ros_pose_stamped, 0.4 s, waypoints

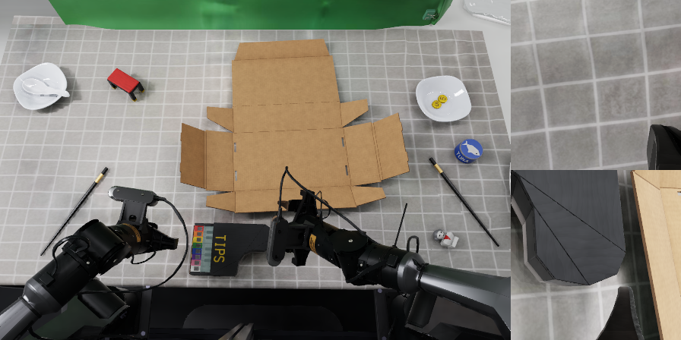R 176 -39 83, 45 48 -75, 88 -10 47, 51. L 138 226 87, 25 -6 -96, -15 -99 3, 0. Camera 2 2 856, 34 2 -94, 2 -100 -2
right_pose: {position: {x: 0.1759, y: -0.0392, z: 0.0831}, orientation: {x: -0.652, y: -0.671, z: -0.352, w: 0.005}}
right_gripper: {position: 0.0514}
left_pose: {position: {x: 0.1376, y: 0.2258, z: 0.0869}, orientation: {x: 0.988, y: -0.074, z: 0.130, w: 0.023}}
left_gripper: {position: 0.0000}

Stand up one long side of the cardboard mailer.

right_pose: {position: {x: 0.1873, y: -0.0930, z: 0.0766}, orientation: {x: -0.656, y: -0.666, z: -0.328, w: -0.136}}
right_gripper: {position: 0.0517}
left_pose: {position: {x: 0.1357, y: 0.2331, z: 0.0860}, orientation: {x: 0.989, y: -0.074, z: 0.125, w: 0.010}}
